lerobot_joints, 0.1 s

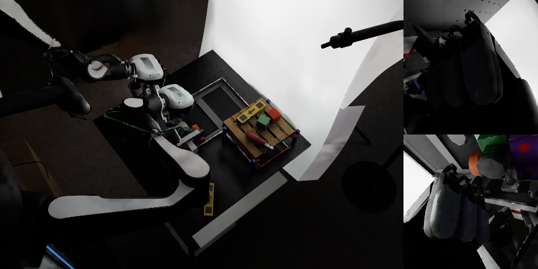R joints -18 -99 58 -78 -71 37, 408 65 58, 1 53 -85, -100 8 4, 74, tips 34 120 72, 36 21 80, 23 74 6, 39 72 -7, 54 70 -20. L joints 40 -51 46 110 37 -62, 416 168 46, -4 -57 -82, 100 -9 1, 17, tips 36 -95 72, 35 -52 75, 19 -74 13, 34 -73 -1, 48 -73 -14. Camera 27 -540 1142, 33 39 -86, 76 -65 0
{"right_j1.pos": -17.8, "right_j2.pos": -98.5, "right_j3.pos": 58.0, "right_j4.pos": -77.8, "right_j5.pos": -70.9, "right_j6.pos": 36.7, "right_grip.pos": 77, "right_thumb_x.pos": 33.5, "right_thumb_y.pos": 119.6, "right_thumb_z.pos": 72.3, "right_index_x.pos": 35.6, "right_index_y.pos": 21.4, "right_index_z.pos": 79.5, "right_middle_x.pos": 23.1, "right_middle_y.pos": 74.3, "right_middle_z.pos": 5.9, "right_ring_x.pos": 38.7, "right_ring_y.pos": 72.3, "right_ring_z.pos": -6.8, "right_little_x.pos": 54.2, "right_little_y.pos": 70.4, "right_little_z.pos": -19.5, "left_j1.pos": 40.0, "left_j2.pos": -51.2, "left_j3.pos": 45.7, "left_j4.pos": 110.3, "left_j5.pos": 37.3, "left_j6.pos": -62.2, "left_grip.pos": 17, "left_thumb_x.pos": 36.3, "left_thumb_y.pos": -94.9, "left_thumb_z.pos": 72.4, "left_index_x.pos": 35.4, "left_index_y.pos": -51.6, "left_index_z.pos": 74.8, "left_middle_x.pos": 19.3, "left_middle_y.pos": -73.6, "left_middle_z.pos": 13.4, "left_ring_x.pos": 34.1, "left_ring_y.pos": -73.3, "left_ring_z.pos": -0.5, "left_little_x.pos": 48.4, "left_little_y.pos": -72.9, "left_little_z.pos": -14.4}

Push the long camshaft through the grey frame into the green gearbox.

{"right_j1.pos": -17.8, "right_j2.pos": -98.5, "right_j3.pos": 58.0, "right_j4.pos": -77.8, "right_j5.pos": -70.9, "right_j6.pos": 36.7, "right_grip.pos": 63, "right_thumb_x.pos": 33.5, "right_thumb_y.pos": 119.7, "right_thumb_z.pos": 72.3, "right_index_x.pos": 35.6, "right_index_y.pos": 21.4, "right_index_z.pos": 79.5, "right_middle_x.pos": 23.1, "right_middle_y.pos": 74.3, "right_middle_z.pos": 5.8, "right_ring_x.pos": 38.7, "right_ring_y.pos": 72.3, "right_ring_z.pos": -6.9, "right_little_x.pos": 54.2, "right_little_y.pos": 70.4, "right_little_z.pos": -19.5, "left_j1.pos": 39.3, "left_j2.pos": -51.7, "left_j3.pos": 45.6, "left_j4.pos": 109.6, "left_j5.pos": 37.1, "left_j6.pos": -61.7, "left_grip.pos": 0, "left_thumb_x.pos": 36.3, "left_thumb_y.pos": -95.0, "left_thumb_z.pos": 72.4, "left_index_x.pos": 35.4, "left_index_y.pos": -51.6, "left_index_z.pos": 74.8, "left_middle_x.pos": 19.3, "left_middle_y.pos": -73.6, "left_middle_z.pos": 13.4, "left_ring_x.pos": 34.0, "left_ring_y.pos": -73.3, "left_ring_z.pos": -0.6, "left_little_x.pos": 48.4, "left_little_y.pos": -72.9, "left_little_z.pos": -14.4}
